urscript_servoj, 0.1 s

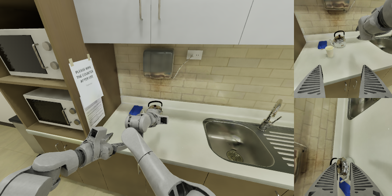R joints -31 25 -31 -69 53 51 -56, 692 -55 231, 79 -36 -50, -52 4 -85, 39. L joints 78 19 -12 -147 -10 57 -27, 497 169 229, 77 -40 -50, -46 -89 0, 119. Base. Camera 54 22 732, 87 1 -50, 0 -100 -1
servoj([-0.5441, 0.4377, -0.5335, -1.2122, 0.9326, 0.8948, -0.9838]) # right
rq_move(173) # right
servoj([1.3571, 0.3308, -0.2101, -2.5706, -0.1814, 1.0004, -0.4789]) # left
rq_move(2) # left
set_base([0.000, 0.000, 0.0000])

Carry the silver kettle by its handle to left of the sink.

rq_move(170) # right
set_base([0.010, -0.003, 0.0081])
